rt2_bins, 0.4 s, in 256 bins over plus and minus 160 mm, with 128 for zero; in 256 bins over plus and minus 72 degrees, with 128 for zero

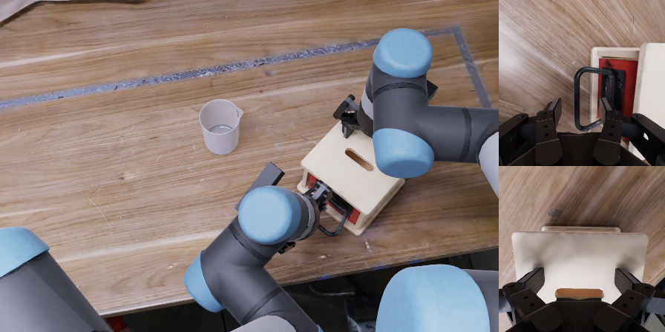R 476 -233 115, 0 0 -100, -79 -61 0, 85. L 380 -108 79, 26 -34 -90, 55 -72 43, 47. Camera 14 71 1117, 42 -8 -90, -19 -98 0

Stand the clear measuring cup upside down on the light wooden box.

0 153 96 211 128 128 128 0 128 128 128 128 128 128 115
